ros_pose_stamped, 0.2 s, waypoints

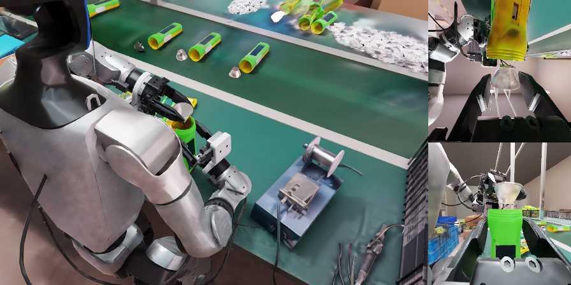R 195 -56 144, 18 89 43, 98 -20 -1, 51. L 200 -60 193, 13 -92 -36, 98 18 -10, 43. Camera -180 -361 629, 57 35 -74, 52 -85 0
right_pose: {position: {x: 0.1952, y: -0.0560, z: 0.1442}, orientation: {x: -0.417, y: -0.337, z: -0.651, w: 0.537}}
right_gripper: {position: 0.0512}
left_pose: {position: {x: 0.1998, y: -0.0604, z: 0.1932}, orientation: {x: 0.505, y: 0.652, z: -0.393, w: 0.407}}
left_gripper: {position: 0.0426}

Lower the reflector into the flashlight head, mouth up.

right_pose: {position: {x: 0.1952, y: -0.0559, z: 0.1443}, orientation: {x: -0.417, y: -0.337, z: -0.651, w: 0.537}}
right_gripper: {position: 0.0109}
left_pose: {position: {x: 0.1981, y: -0.0641, z: 0.1959}, orientation: {x: 0.511, y: 0.641, z: -0.392, w: 0.419}}
left_gripper: {position: 0.0359}
